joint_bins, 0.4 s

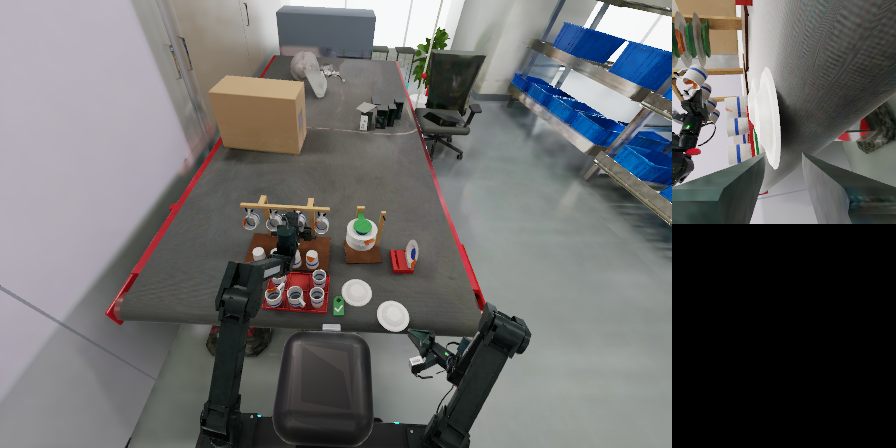R joints -34 136 28 59 -73 -139, 311 -264 4, 66 70 -26, -18 -18 -97, 30. L joints -12 135 89 34 -7 0, 651 177 159, 97 -3 -24, 3 100 0, 56. Camera -72 11 930, 69 1 -72, 6 -100 3

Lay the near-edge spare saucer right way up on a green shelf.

128 128 128 128 128 128 87 126 125 135 104 120 126 116
